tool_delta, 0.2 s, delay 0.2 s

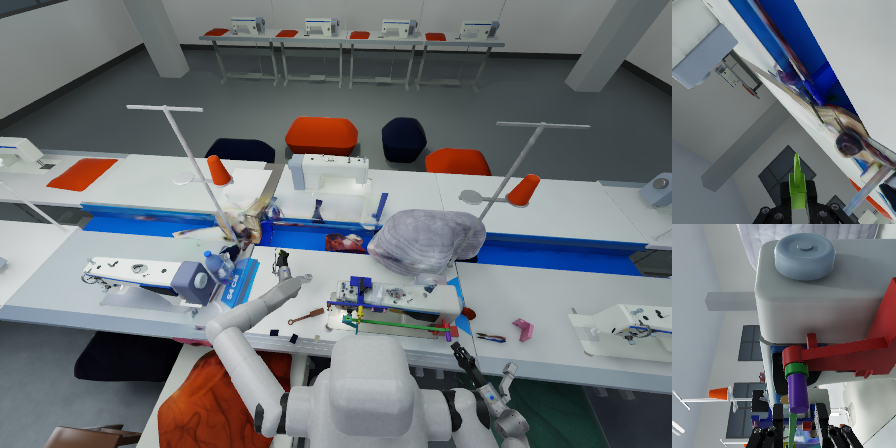R 447 1033 249, -40 -1 92, 0 100 1, 26. L -283 1078 703, -27 30 91, -54 73 -41, 11. Camera 1210, 0 77 64, 100 1 0

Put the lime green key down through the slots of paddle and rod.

R500500500500500500499 L510410447566503519489
